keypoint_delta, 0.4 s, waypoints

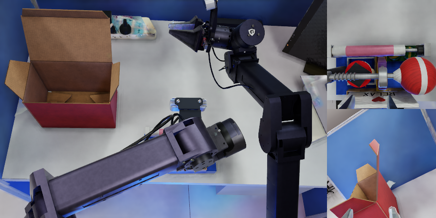R 60 624 517, -99 -12 5, -1 51 86, 35. L 88 694 249, 0 89 47, 100 -1 2, 32. Camera 868, 5 90 43, 100 -5 0

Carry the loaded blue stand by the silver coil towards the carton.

R500500500500498496500502504 L512504495493502497502500497
